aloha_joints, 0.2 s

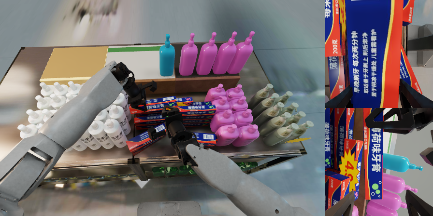R joints -4 -26 48 118 80 -35 39, 490 28 347, 87 27 -42, 39 16 91, 65. L joints 35 36 -45 -84 -13 34 86, 569 133 286, -18 -41 -89, -98 -4 21, 51. Torso joints -39. Base. Head 0 58. Camera 161 61 934, 52 -2 -85, -2 -100 1
[0.618, 0.627, -0.789, -1.461, -0.231, 0.599, 1.501, 0.57, -0.071, -0.450, 0.834, 2.051, 1.392, -0.605, 0.673, 0.73, -0.039, 0.000, 0.000, 0.000, 0.000, 1.017]

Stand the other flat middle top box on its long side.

[0.618, 0.627, -0.789, -1.460, -0.231, 0.599, 1.501, 0.30, -0.077, -0.444, 0.833, 2.011, 1.383, -0.594, 0.673, 0.73, -0.039, 0.000, 0.000, 0.000, 0.000, 1.018]
